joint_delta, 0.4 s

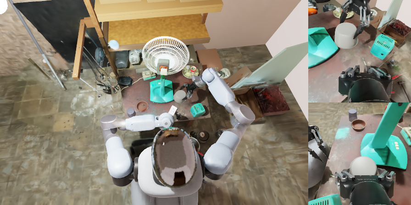R joints 9 47 -42 61 20 -5 -78, 562 -181 104, -5 56 -82, 100 10 0, 91. L joints 3 -68 56 -112 -104 30 -63, 410 -148 85, 45 -43 -79, -62 -78 8, 20. Camera -34 52 1243, 43 -1 -90, -5 -100 -2

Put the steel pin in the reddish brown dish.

R500500500500500500500459 L513395529629483431472499
